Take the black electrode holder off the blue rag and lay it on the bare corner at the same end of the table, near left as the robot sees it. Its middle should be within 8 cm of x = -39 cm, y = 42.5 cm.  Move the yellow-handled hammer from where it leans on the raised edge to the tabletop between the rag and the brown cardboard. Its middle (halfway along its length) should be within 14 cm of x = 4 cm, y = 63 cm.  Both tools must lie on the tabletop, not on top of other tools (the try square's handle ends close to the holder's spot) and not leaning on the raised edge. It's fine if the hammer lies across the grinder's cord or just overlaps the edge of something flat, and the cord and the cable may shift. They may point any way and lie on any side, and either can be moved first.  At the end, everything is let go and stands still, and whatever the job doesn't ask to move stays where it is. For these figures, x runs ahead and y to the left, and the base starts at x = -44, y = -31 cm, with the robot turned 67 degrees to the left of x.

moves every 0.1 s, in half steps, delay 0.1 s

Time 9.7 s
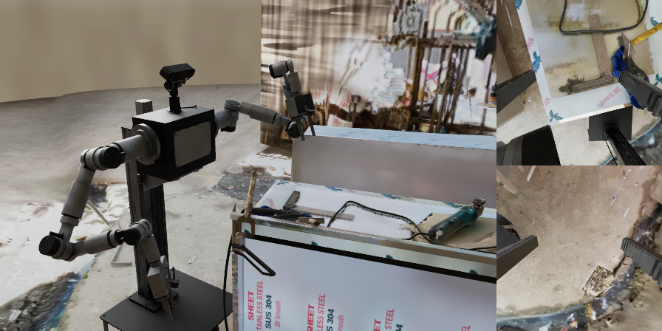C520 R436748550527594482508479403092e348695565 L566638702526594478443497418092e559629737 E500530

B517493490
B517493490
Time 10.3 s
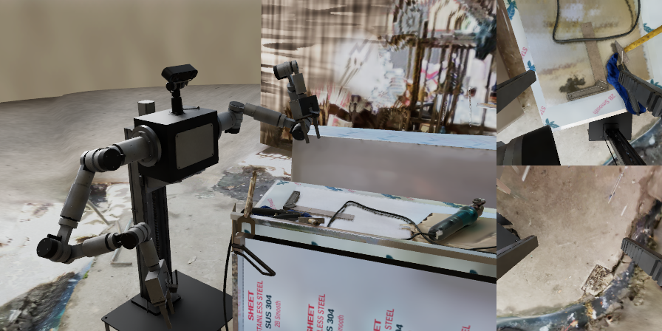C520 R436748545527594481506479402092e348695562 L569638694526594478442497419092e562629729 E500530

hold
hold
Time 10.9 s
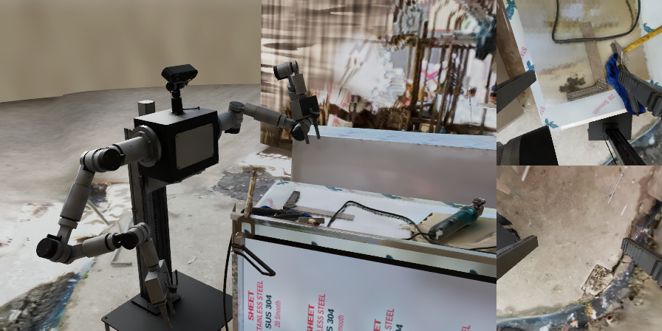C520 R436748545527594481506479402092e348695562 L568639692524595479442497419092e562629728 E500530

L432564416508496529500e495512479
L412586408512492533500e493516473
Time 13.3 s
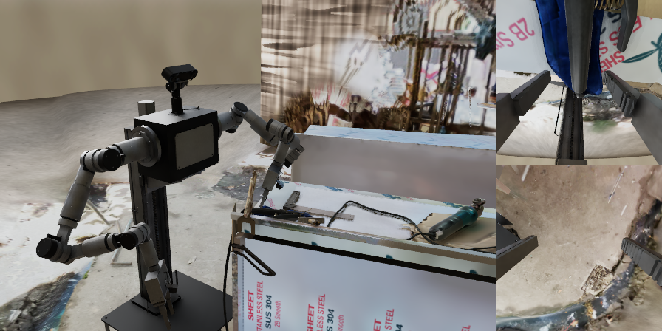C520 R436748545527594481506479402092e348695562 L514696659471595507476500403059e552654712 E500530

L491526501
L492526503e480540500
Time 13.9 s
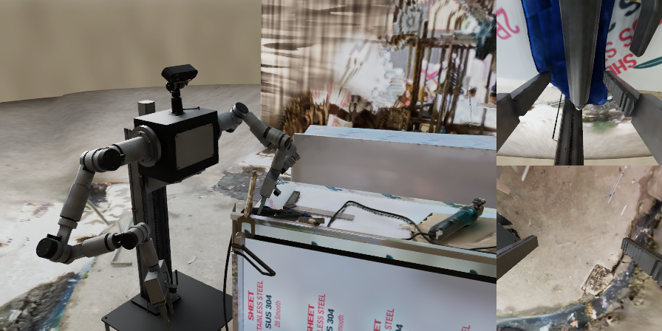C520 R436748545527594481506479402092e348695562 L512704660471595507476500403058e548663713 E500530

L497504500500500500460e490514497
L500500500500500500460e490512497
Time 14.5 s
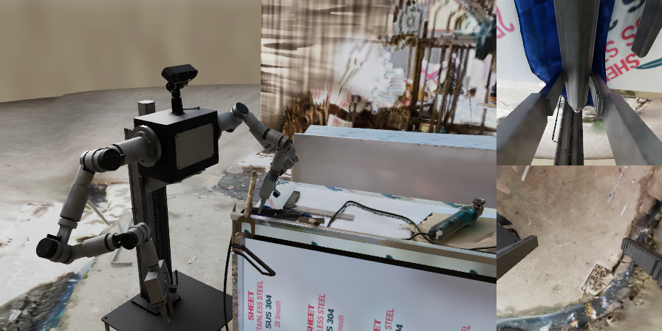C520 R436748545527594481506479402092e348695562 L511705660471595507476500403026e547665713 E500530

L500500500500500500475
L500488500
L500474500
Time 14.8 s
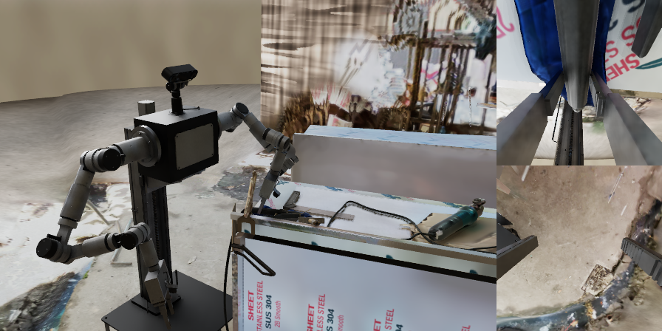C520 R436748545527594481506479402092e348695562 L511705660471595507476500403026e547665712 E500530

L490452503
L479434508
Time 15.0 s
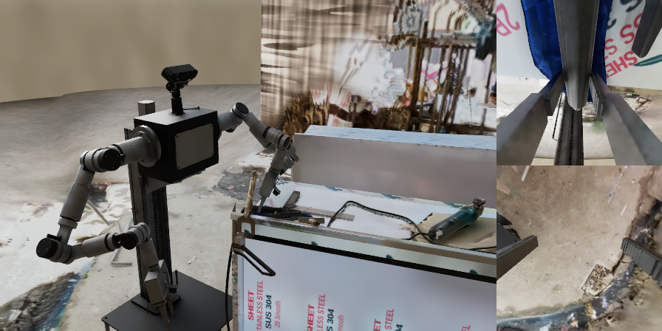C520 R436748545527594481506479402092e348695562 L511701660471595507476500403026e547663711 E500530

L468426511
L462422513
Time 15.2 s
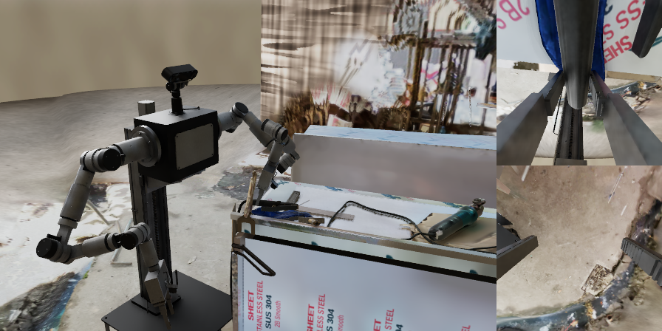C520 R436748545527594481506479402092e348695562 L507692662471595507477500403026e547659708 E500530

L462420513
L465424513e489464464
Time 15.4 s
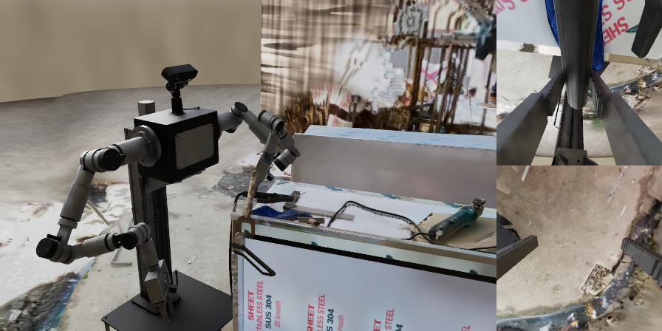C520 R436748544527594481506479402092e348695562 L503684663470595507477500403026e547655704 E500530

L480456507e490482475
L496490501
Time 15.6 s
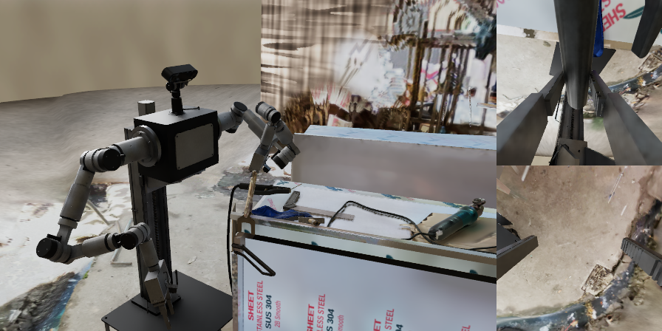C520 R436748544527594481506479402092e348695562 L501679664471595507476500403026e546652702 E500530

hold
hold
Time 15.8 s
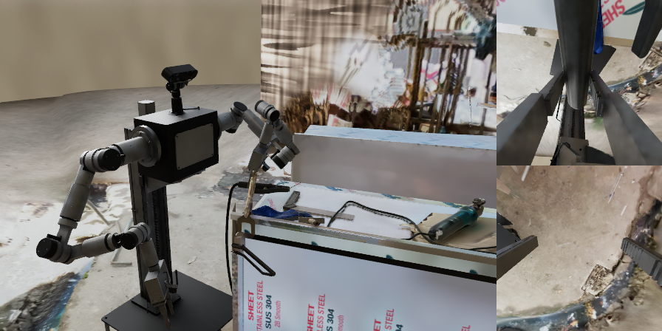C520 R436748544527594481506479402092e348695562 L500678665471595508476500403026e546652701 E500530

hold
hold
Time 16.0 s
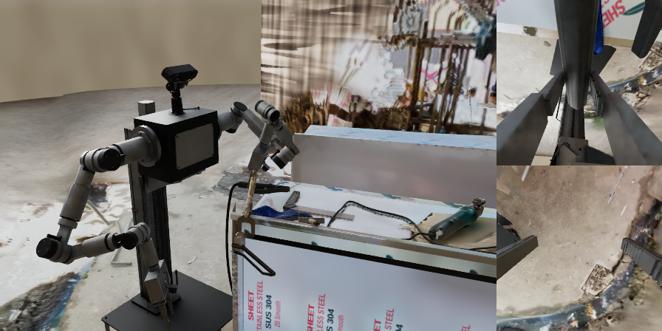C520 R436748544527594481506479402092e348695562 L500678665471595508476500403026e546652702 E500530

L504500502e505500506
L514506509e514502519
L528514519e524502537
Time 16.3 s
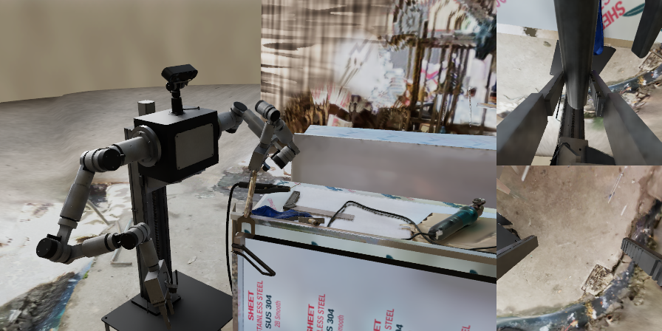C520 R436748544527594481506479402092e348695562 L502679665471595507476500403026e547652703 E500530

L542522531501502502490e535502556
L553526543e541500574
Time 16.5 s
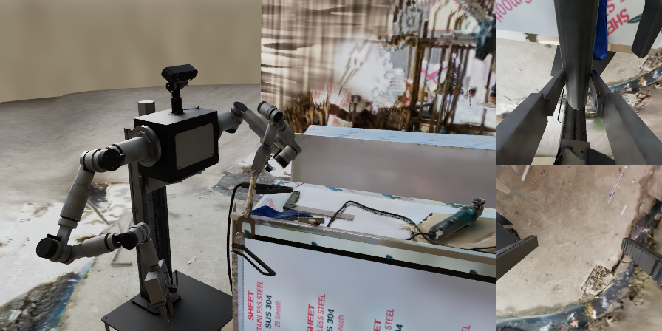C520 R436748544527594481506479402092e348695562 L505680667471595507475500403026e550652707 E500530

L563530553e546496590
L569530564501502502490e545490606
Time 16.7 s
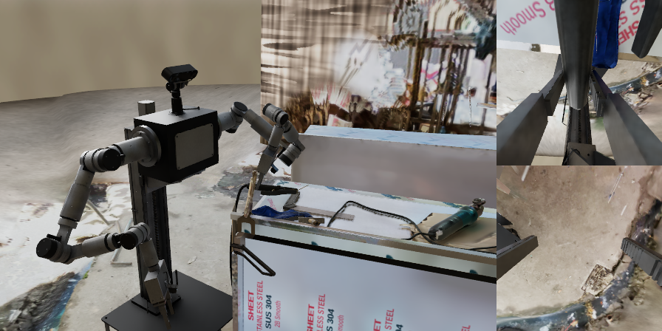C520 R436748544527594481506479402092e348695562 L511683672470595508475500403026e554652715 E500530

L571530577e541484618
L571528587e534476629
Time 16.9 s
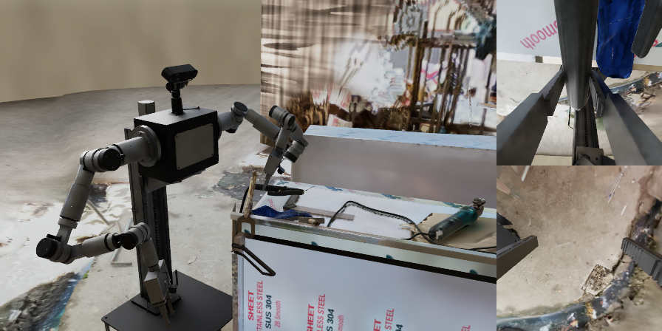C520 R436748544527594481506479402092e348695562 L520688681470595509473500404026e560650730 E500530

L568526594501502502490e526466634
L563520600e514458638
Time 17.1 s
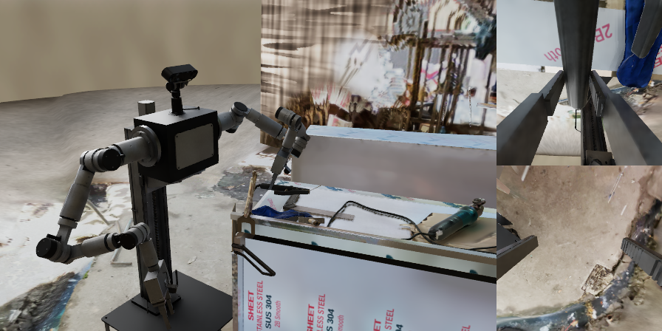C520 R436748544527594481505479402092e348695562 L527690691469595509472500404026e563647744 E500530

L556514605e502452639
L549510608e490446636
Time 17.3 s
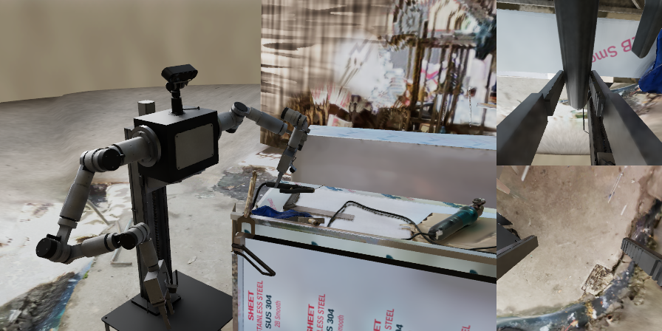C520 R436748544527594481505479402092e348695562 L532692699469595509471500404026e564643755 E500530

L540506609e478440630
L533500607502500499490e468436620
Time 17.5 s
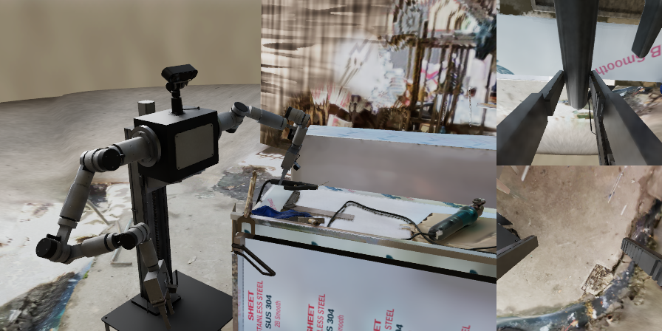C520 R436748544527594481505479402092e348695562 L538693714469595509471500404026e561636772 E500530

L525496598e461436605
L516494587e457440591
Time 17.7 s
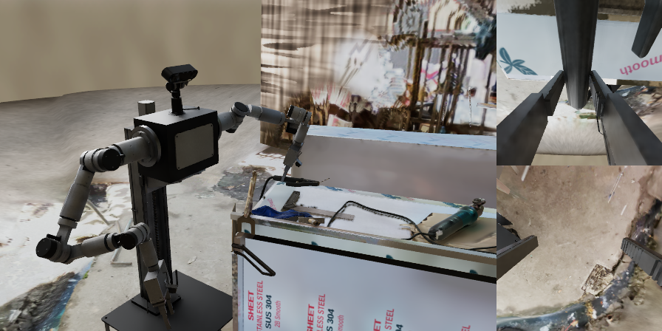C520 R436748544527594481505479402092e348695562 L540693722469595510470500404026e559631781 E500530

L511490576499500498490e455444577
L507490567e455450565
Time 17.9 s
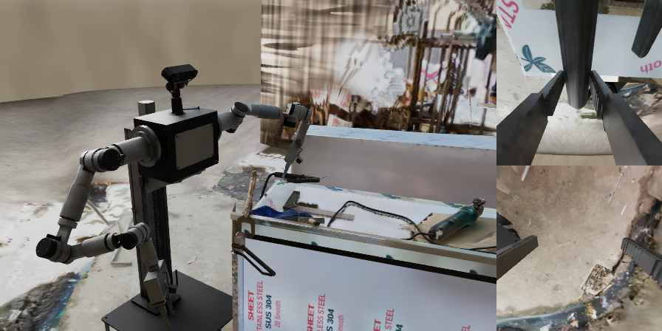C520 R436748544527594481505479402092e348695562 L542692732470595509470500405026e553623792 E500530

L503492552e464460546
L501494536e472470533
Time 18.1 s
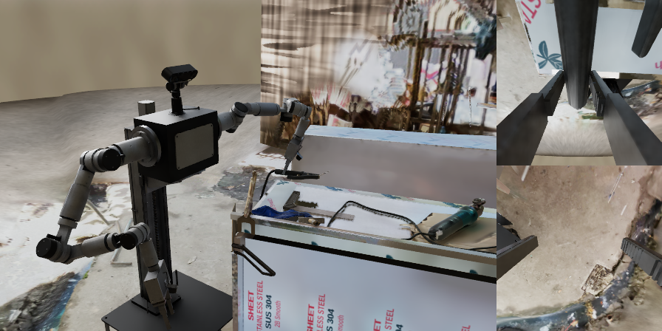C520 R436748544527594481506479402092e348695562 L542691737470595509470500405026e550620797 E500530

L500496520e483482517
L499496508e491492509
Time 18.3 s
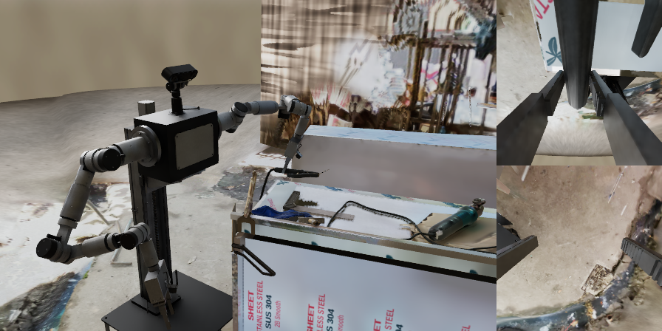C520 R436748544527594481506479402092e348695562 L542690741470595509471500404026e547617800 E500530

L500498503
hold
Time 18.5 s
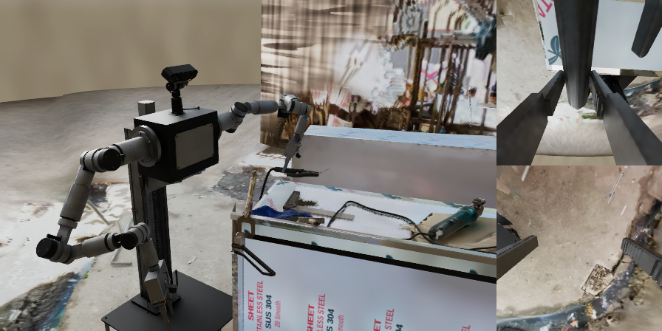C520 R436748544527594481506479402092e348695562 L542690741470595509471500404026e547617800 E500530

hold
hold
L502532499499498498490e500504500
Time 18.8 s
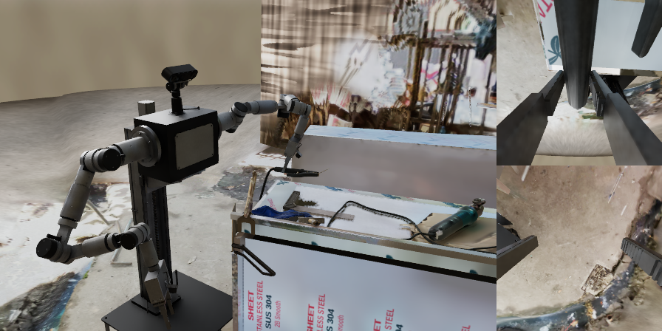C520 R436748544527594481506479402092e348695562 L542690741470595509471500404026e546617800 E500530

L502594499e503514498
L498604504503500500490e508516494
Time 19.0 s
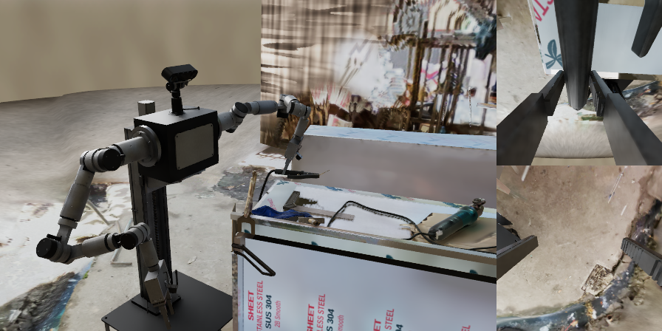C520 R436748544527594481506479402092e348695562 L542696740471595508471499404026e547617800 E500530

L496552505e506508495
L497508500
